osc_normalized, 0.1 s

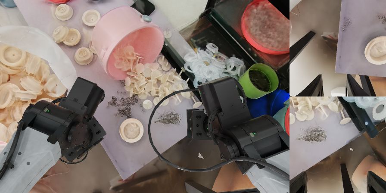R 234 -190 209, 30 -4 -95, -8 -100 2, 69. L 214 120 180, -3 3 -100, 55 -83 -5, 28. Camera 154 -26 775, 27 -2 -96, -10 -99 0

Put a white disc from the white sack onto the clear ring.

[0.000, 0.000, 0.000, 0.000, 0.000, 0.000, -0.43, -0.002, -0.002, -0.002, 0.004, 0.004, 0.004, 0.44]
